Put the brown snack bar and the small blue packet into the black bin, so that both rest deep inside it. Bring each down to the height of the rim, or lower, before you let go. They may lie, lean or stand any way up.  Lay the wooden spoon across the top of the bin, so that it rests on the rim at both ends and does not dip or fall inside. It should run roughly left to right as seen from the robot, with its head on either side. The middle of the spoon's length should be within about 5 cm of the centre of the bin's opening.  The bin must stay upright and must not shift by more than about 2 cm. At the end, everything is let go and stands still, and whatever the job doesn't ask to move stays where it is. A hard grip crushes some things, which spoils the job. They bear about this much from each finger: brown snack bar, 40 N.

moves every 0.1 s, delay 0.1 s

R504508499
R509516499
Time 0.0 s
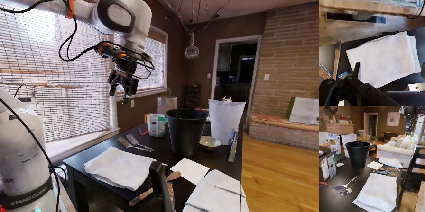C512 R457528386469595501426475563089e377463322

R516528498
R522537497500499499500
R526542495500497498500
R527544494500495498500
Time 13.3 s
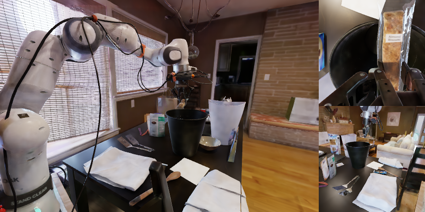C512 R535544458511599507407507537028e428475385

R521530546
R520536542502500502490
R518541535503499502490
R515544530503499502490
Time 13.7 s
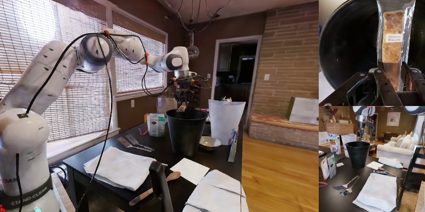C512 R538552470511599506408508537028e434485393

R513543525503500502490
R512538522504500501490
R512533519505500500490
R510522516505500500490
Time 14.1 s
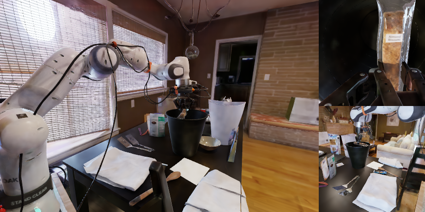C512 R540564474509599504407507537028e438492398

R508518514505500500490
R507515512505500500490
R507515512505500500490
R506516511505500500490
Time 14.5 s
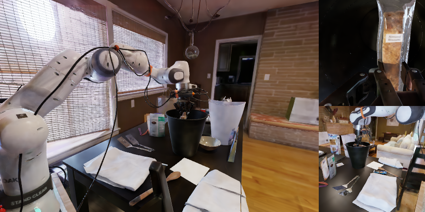C512 R541569475510599504407508537028e439494399

R505516511505500500490
R505516510505500501490
R504516510505500501490
R504516509505500501490
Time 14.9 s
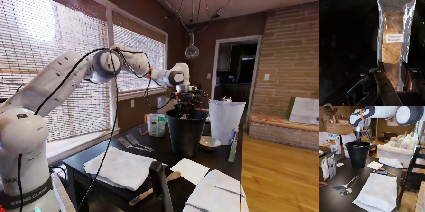C512 R541572475510599504407508537028e439495400

R504513509505500501538
R503510509505500501538
R503508509505500501537
R503506509506500500529
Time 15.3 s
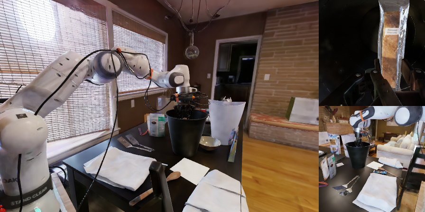C512 R541574476510599504407508537041e440496400

R503506509506500500519
R503506508505500501510
R501505505504499501500
R502504503
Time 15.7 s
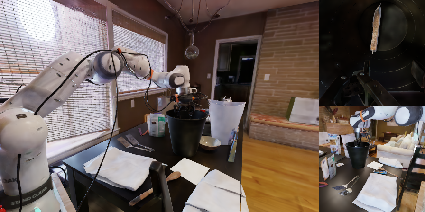C512 R542575477510599507408506538065e440496400

R501502502
hold
hold
hold
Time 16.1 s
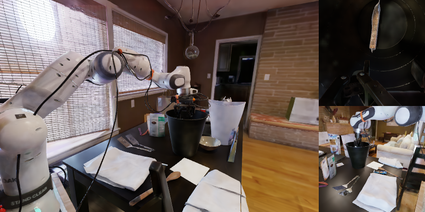C512 R542576478509599509408505538065e440496399

hold
hold
hold
hold
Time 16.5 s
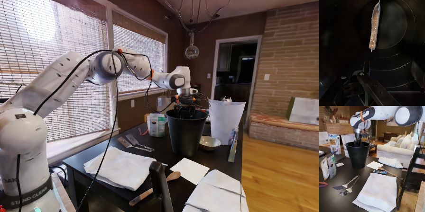C512 R542576478509599509407505537065e440496399

hold
R497492496
R494485492
R489474485
R483464478
R478460471
R474459467
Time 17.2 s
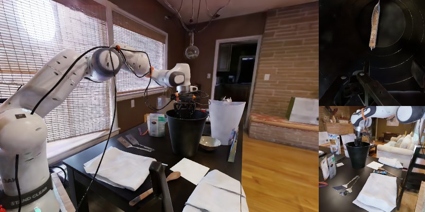C512 R541570476510599511407505537065e439492397

R470462462496500501500
R468466460496499501500
R465472457495499502500
R463476455495498502500
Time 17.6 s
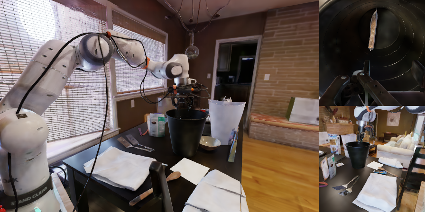C512 R536559469510599512407505537065e433482391

R461481452495498503500
R460485451495498503500
R460493450495498503500
R460499450495498503500
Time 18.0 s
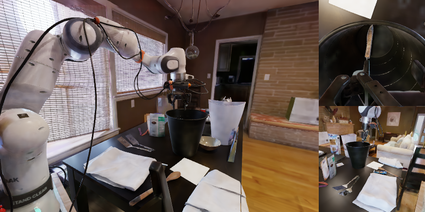C512 R529554458508599510406504535065e426473383

R461507452496498502506
R463513454496498501506
R466520457497498501507
R468524460497498501500
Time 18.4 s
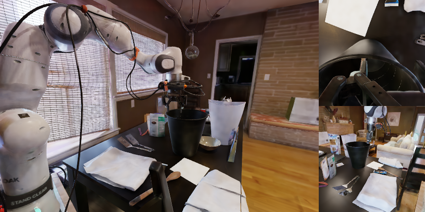C512 R520556446504600507406502534072e420467375

R472528463497498500505
R475530466497498500500
R477532469497498500505
R479534471498498500500
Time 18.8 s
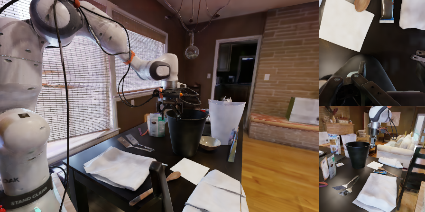C512 R513566437502600505405500532077e417464369

R481535474498498500505
R483536475497498500500
R485536477497498500505
R487537479498498500500
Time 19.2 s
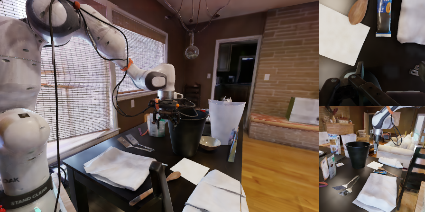C512 R507578430500600503405499531082e416463368

R490538480498498500505
R492541482
R494543484498499500500
R496544486
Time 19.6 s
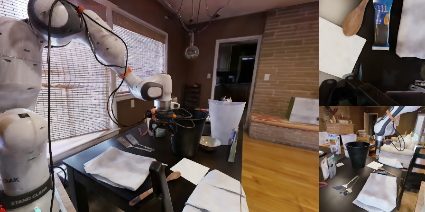C512 R503590425500600501404499529088e417464369

R497545487
R497546489499499501500
R499532492
R500529495
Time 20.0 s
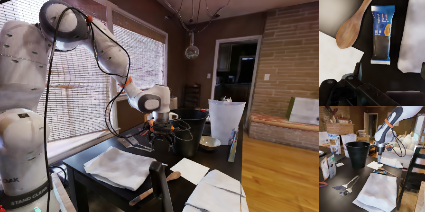C512 R501604421499600500404499528088e420466374

R501526497
R501525497
R501519497
R501517497
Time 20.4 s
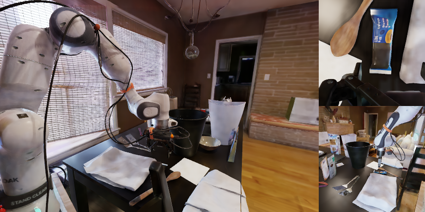C512 R500612420499600499404499527088e423469378

R502514498
R502513499
R502512499
R502511499
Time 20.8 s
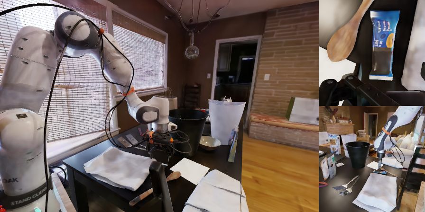C512 R500616419499600499404499527088e425471380

R501511499
R501511499
R501510499
R502507499
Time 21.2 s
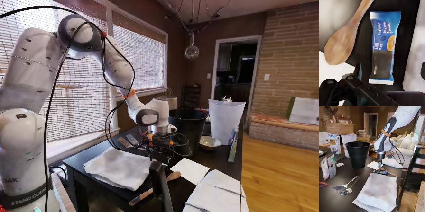C512 R499619419499600499404499527088e426472381

R502504499
R503502500
R503500500
R502500501
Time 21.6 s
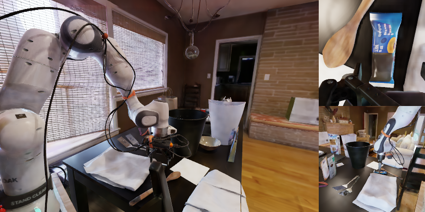C512 R499621419499600499404499527088e427473382

R502500501
R502500501
R502500501
hold
hold
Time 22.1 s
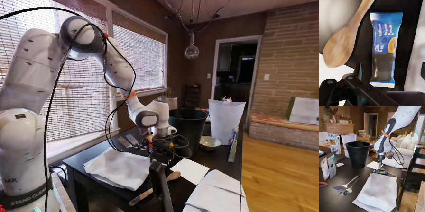C512 R500621419499600500404499527088e427473382

hold
hold
hold
hold
hold
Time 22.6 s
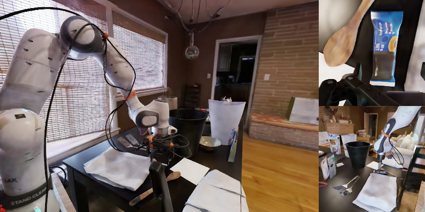C512 R500621419499600500404499527088e427473382

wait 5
R500508495500501500470
R501514492500502500470
R501518489500502500474
R502515491500501499484
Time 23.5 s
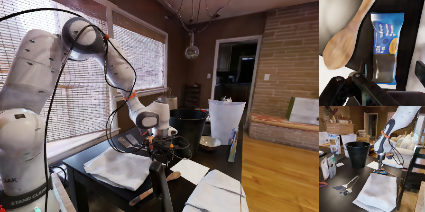C512 R500623418498600500404498529069e428474382

R501514494500501499494
R500512498
R500511500
R500511500
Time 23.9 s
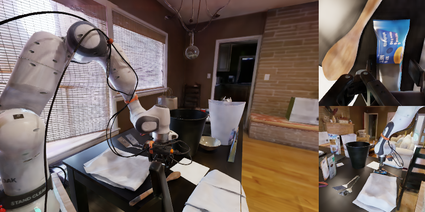C512 R500627416498600500405498530058e431476384

R501509499
R502509499
R502509500
R502508500
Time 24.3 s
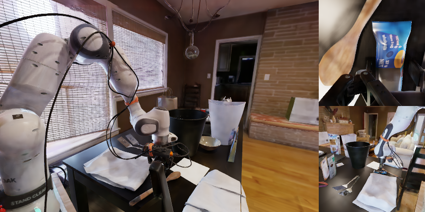C512 R500630416498600500405498530058e432477385

R502505501
R502503501
R502501501
R502500501
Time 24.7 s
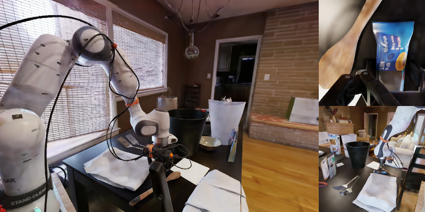C512 R500632416498600499405498530058e433478386

hold
hold
hold
hold
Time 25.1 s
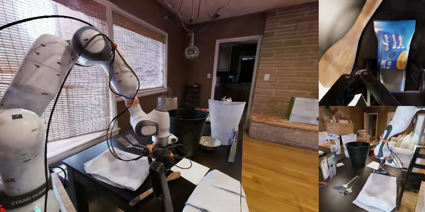C512 R500632416499600500405499530058e433478386

hold
hold
R499500499500500500460
R499499499500500500460
R500500499500500500460
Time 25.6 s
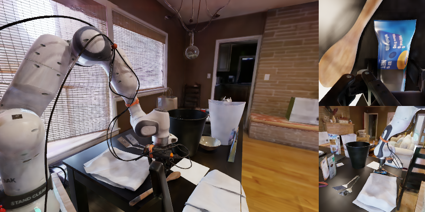C512 R501631416499600500405499530050e433478386

R498499498500500500460
R498499498500500500460
R498498498500500500460
R498493498500500500460
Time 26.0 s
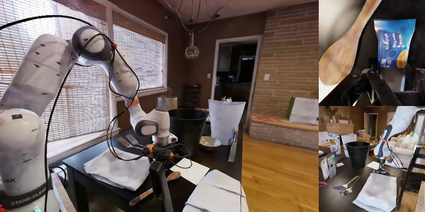C512 R501631416499600500405499530043e433478385

R498487498
R498476498
R498465497
R496455496
R492448495
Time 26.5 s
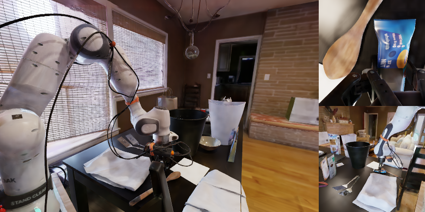C512 R503628417501600502404500529043e432477384

R489458495498501502490
R486471495498501502490
R486484494497502503490
R486492493497502503490
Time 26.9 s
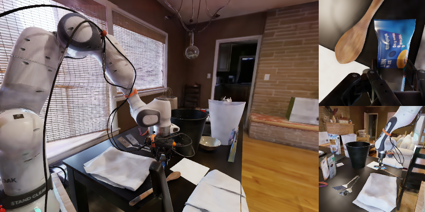C512 R503617417501600503404500528043e427472379

R488495493497502502490
R490494494497502502490
R492494496498501501490
R494493498
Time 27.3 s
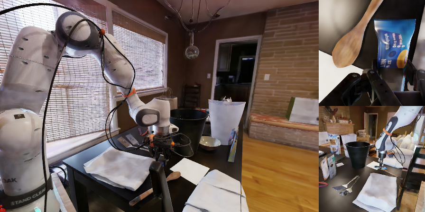C512 R501617416500600501404499529043e426471379

R497495499
R499497499
hold
hold
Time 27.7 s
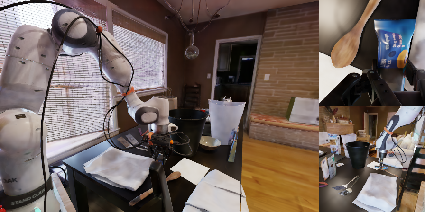C512 R500615416499600500404499530043e425470378

R501502500
R501502501
R501502501
R501502501
R501502501
R501502501
R501502501
R501493500
R500484499
R499470498
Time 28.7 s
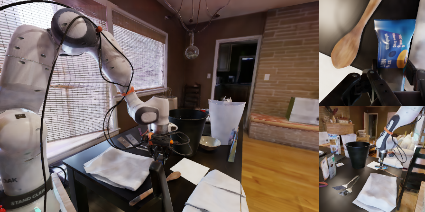C512 R500615415499600500404499529043e424469377

R498456497
R497447498
R496443498
R496443500502502500490
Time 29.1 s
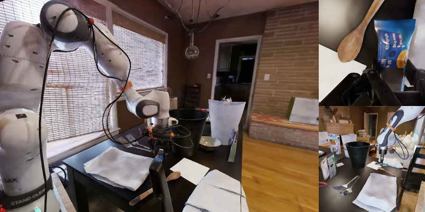C512 R501606415500600499404500529043e420466372

R497444501502503500490
R498446503502503500490
R500447504501503500490
R503448507501503499490
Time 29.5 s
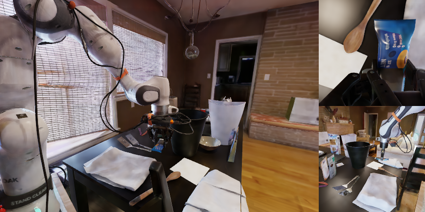C512 R500590415500600501405500530043e414462363

R505449509502503499490
R507450511502503499490
R509451513502503499490
R511452516501503498490
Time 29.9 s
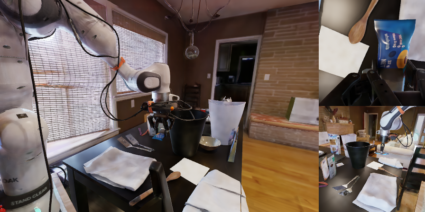C512 R502576418502600503406501533043e410460357

R513454519501502498490
R515456522501502499490
R516458524501502499490
R519460528501503499490
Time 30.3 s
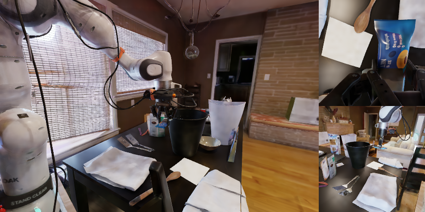C512 R506563422504600504406502535043e409459356

R521463531501503499490
R524468535501503499490
R526473538501503500490
R528478542502503500490
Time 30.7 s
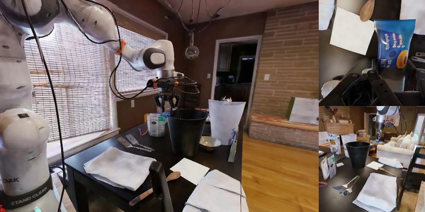C512 R511551429507600505407504537043e410460358

R530481544502503501490
R531485546502503501490
R532487548502503501490
R533491549502502500490
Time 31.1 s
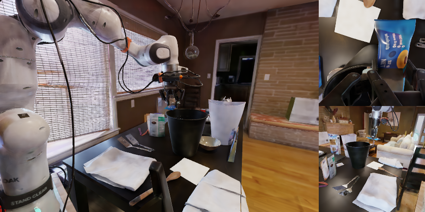C512 R518544438509599507409505540043e414462366

R534494550502502500490
R534500550
R534504549502502501490
R535509549
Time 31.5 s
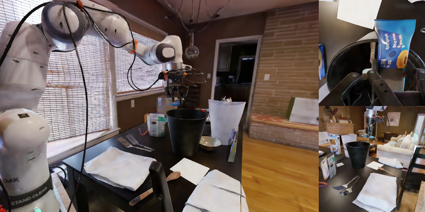C512 R526542450511599507409507542043e421467376

R536514548
R535520546
R534524544
R531531541
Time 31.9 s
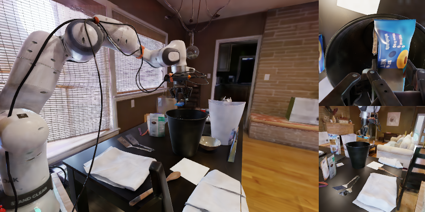C512 R533544460511599507410507543043e428475385

R528535538
R524540533502501502490
R520543528503501502490
R515543522503500502490
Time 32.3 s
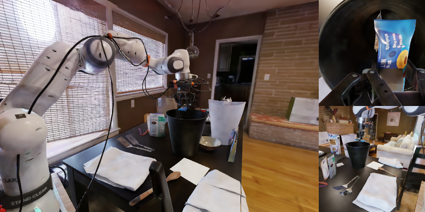C512 R540556470511599506410507543043e436486393

R512539518504500501490
R510533515505500500490
R508521513505500500490
R505517511505500500490
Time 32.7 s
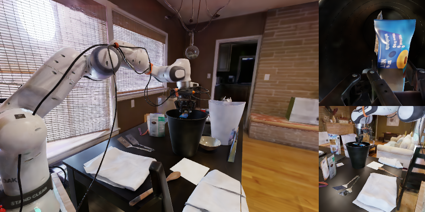C512 R542567472510599505410507543043e439492397

R503515509505500501490
R501516508505500501490
R501517507505500501490
R501517507505500501490
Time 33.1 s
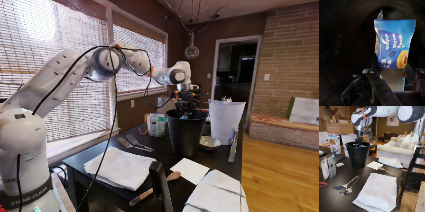C512 R542570473510599505410507543043e440493397

R501516507505500501490
R501515507505500500490
R501515507505500500490
R500512507505500501522
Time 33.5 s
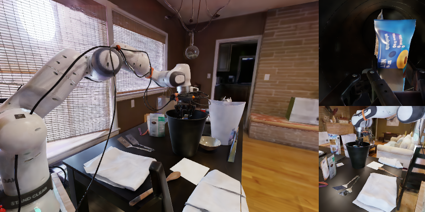C512 R542573472510599505410507543043e440493397

R500509507504500501522
R500506508504499501522
R501505508504499500514
R501504508504499500505
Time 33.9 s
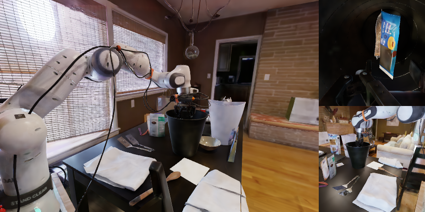C512 R542575472510599505410507544063e440493397

R501504508504499500500
R501505506504499501500
R501504503503499501500
R502503501
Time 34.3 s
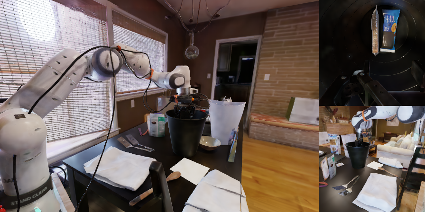C512 R542576474510599508410505544065e440493397

R502501500
hold
hold
hold
